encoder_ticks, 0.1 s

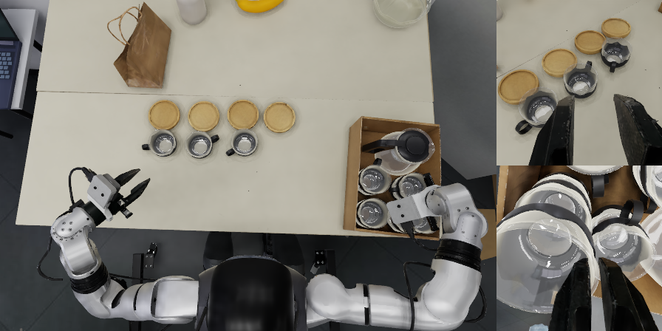R joints -82 -107 86 18 5 -36 76, 199 -385 147, 3 -14 -99, 95 33 -2, 4. L joints 7 60 57 -25 -38 58 -71, 232 251 213, 69 -58 -43, -64 -77 1, 26. Camera 142 1 896, 18 2 -98, 3 -100 -1
1114,827,3024,2258,2103,1635,2912,4,2127,2731,2693,1767,1615,2707,1238,26

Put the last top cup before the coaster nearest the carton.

1065,851,2976,2233,2112,1588,2975,0,2127,2731,2693,1767,1615,2707,1238,27
